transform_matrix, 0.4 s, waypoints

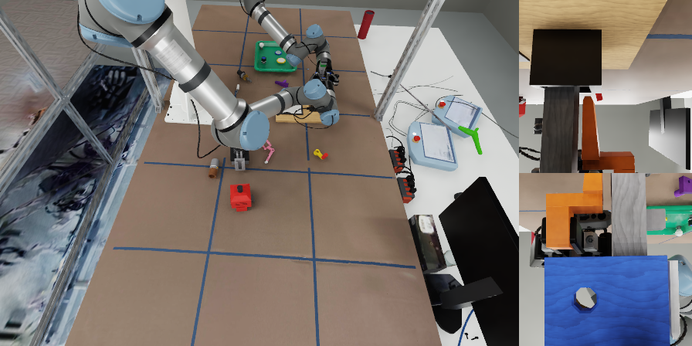R 642 19 244, -4 100 0, -100 -4 -2, 30. L 692 26 144, 7 -98 -17, 100 6 2, 17. Camera 410 -1103 1005, -3 57 -82, 100 6 1
right matrix: 0.016 -0.999 -0.040 0.642 -0.001 -0.040 0.999 0.019 -1.000 -0.016 -0.001 0.244; gripper: 0.030
left matrix: 0.006 0.998 0.066 0.692 0.167 0.064 -0.984 0.026 -0.986 0.017 -0.166 0.144; gripper: 0.017

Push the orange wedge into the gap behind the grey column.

right matrix: 0.016 -0.999 -0.040 0.642 0.000 -0.040 0.999 0.018 -1.000 -0.016 -0.001 0.244; gripper: 0.000
left matrix: 0.004 0.998 0.068 0.688 0.169 0.066 -0.983 0.028 -0.986 0.015 -0.169 0.142; gripper: 0.001
